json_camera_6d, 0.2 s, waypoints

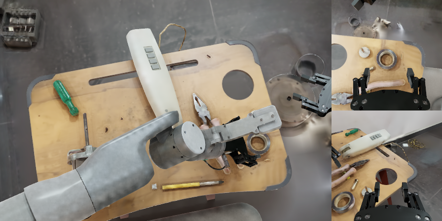R 309 -49 930, -86 -35 36, 46 -85 26, 41. L 179 66 906, 63 2 77, 31 91 -27, 69. Camera 991, 0 -29 -96
{"right": {"position": [0.309, -0.049, 0.930], "rotation": [-0.214, -0.392, -0.895, 0.457, -0.850, 0.263], "gripper": 0.041}, "left": {"position": [0.179, 0.066, 0.906], "rotation": [0.710, -0.410, -0.572, 0.305, 0.912, -0.275], "gripper": 0.069}}

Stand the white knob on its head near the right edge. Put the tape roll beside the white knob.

{"done": true}
